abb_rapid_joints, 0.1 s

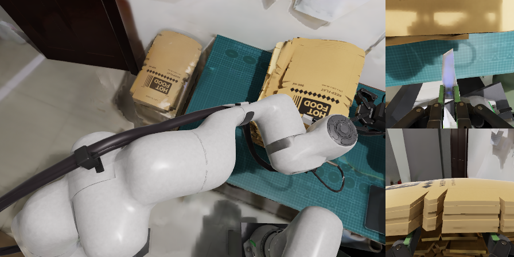R joints 64 -74 -108 -117 14 109 -112, 467 -504 213, 39 92 -2, 92 -39 0, 91. L joints -47 27 -24 -94 12 118 -48, 259 -317 199, 0 0 -100, -42 -91 0, 16. Camera 80 -15 1073, 31 0 -95, 3 -100 1
T_ROB_R: MoveAbsJ [64.0,-73.6,-108.2,-117.1,14.3,108.9,-112.2], vmax, fine, tool0;
T_ROB_R: g_MoveTo 90.8;
T_ROB_L: MoveAbsJ [-47.3,27.4,-23.8,-93.6,12.2,118.3,-47.9], vmax, fine, tool0;
T_ROB_L: g_MoveTo 15.9;

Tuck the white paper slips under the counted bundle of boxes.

T_ROB_R: MoveAbsJ [64.0,-74.5,-108.6,-116.5,14.5,108.2,-112.5], vmax, fine, tool0;
T_ROB_L: MoveAbsJ [-47.4,27.6,-23.8,-93.2,12.4,118.3,-48.0], vmax, fine, tool0;
T_ROB_L: g_MoveTo 0.0;
